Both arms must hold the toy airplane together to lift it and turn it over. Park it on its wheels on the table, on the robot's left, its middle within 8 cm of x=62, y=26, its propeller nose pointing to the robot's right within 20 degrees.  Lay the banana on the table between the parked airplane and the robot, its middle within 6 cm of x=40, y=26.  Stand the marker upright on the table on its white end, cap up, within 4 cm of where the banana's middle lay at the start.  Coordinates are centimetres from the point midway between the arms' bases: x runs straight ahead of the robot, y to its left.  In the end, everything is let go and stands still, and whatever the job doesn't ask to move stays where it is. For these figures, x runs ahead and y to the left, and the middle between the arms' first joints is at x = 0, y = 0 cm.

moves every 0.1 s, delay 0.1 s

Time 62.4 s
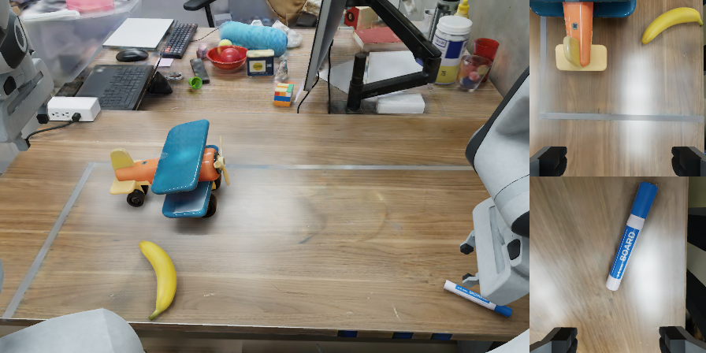C540 R589665379459589518472507404058e572524317 L386625429503600499497500400076e424528326

R523498493498521507500
R518498495498517506500
R514498497499514506500
R512498498499512506500
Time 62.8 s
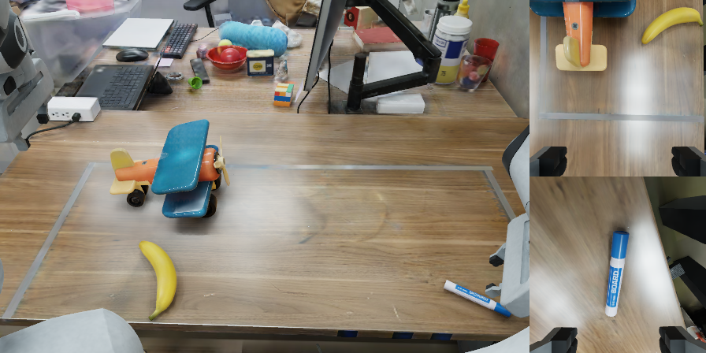C540 R598666374460589523455503411058e575524316 L386625429503600499497500400076e424528326

R511499498500511505500
R510499499500510505500
R506499501500508505500
R505499502500507504500
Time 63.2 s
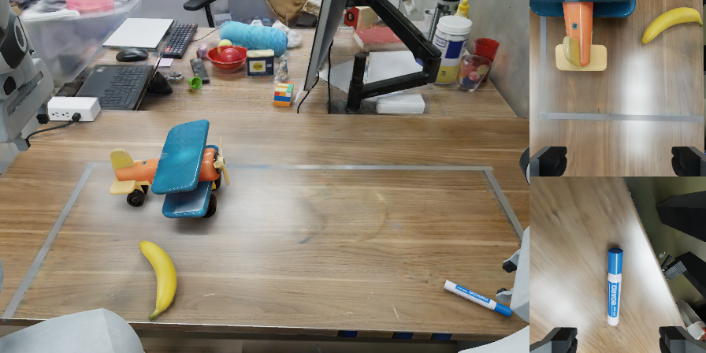C540 R602666372460588525449502414058e577524315 L386625429503600499497499400076e424528326

R505499503500506504500
R505500502500505504500
R506500502500505504500
R505500502500504503500
